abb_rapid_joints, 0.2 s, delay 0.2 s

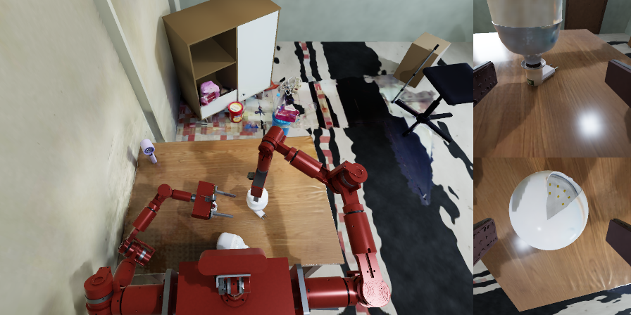R joints 10 93 13 -54 91 104 -12, 418 -114 219, 0 2 -100, 94 -34 0, 94. L joints 40 85 -47 -64 -105 67 71, 400 7 97, -15 -96 -24, -99 15 2, 93. Camera -93 -12 1263, 54 -1 -84, -4 -100 -1
T_ROB_R: MoveAbsJ [9.8,93.0,12.6,-53.7,91.3,104.4,-12.2], vmax, fine, tool0;
T_ROB_R: g_MoveTo 93.6;
T_ROB_L: MoveAbsJ [40.2,85.1,-46.9,-64.1,-104.7,67.2,70.9], vmax, fine, tool0;
T_ROB_L: g_MoveTo 93.5;

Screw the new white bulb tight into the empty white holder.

T_ROB_R: g_MoveTo 94.0;
T_ROB_L: MoveAbsJ [44.2,85.6,-53.8,-67.1,-104.0,74.1,71.7], vmax, fine, tool0;
T_ROB_L: g_MoveTo 94.0;
